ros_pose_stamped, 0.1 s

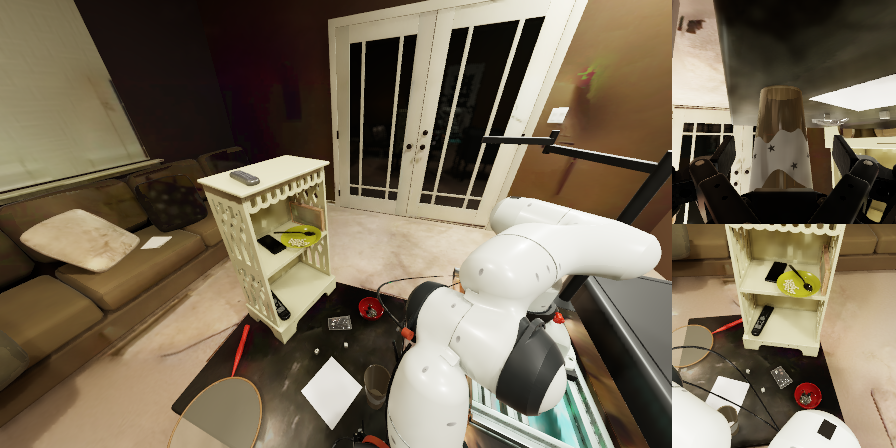R 274 289 78, 32 -81 -48, 93 37 0, 88. Camera 255 553 967, 40 -76 -51, -90 -44 -4
pose: {position: {x: 0.2739, y: 0.2888, z: 0.0781}, orientation: {x: 0.485, y: 0.712, z: -0.286, w: 0.420}}
gripper: {position: 0.0876}

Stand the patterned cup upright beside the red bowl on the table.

pose: {position: {x: 0.2918, y: 0.2524, z: 0.0591}, orientation: {x: 0.544, y: 0.673, z: -0.316, w: 0.389}}
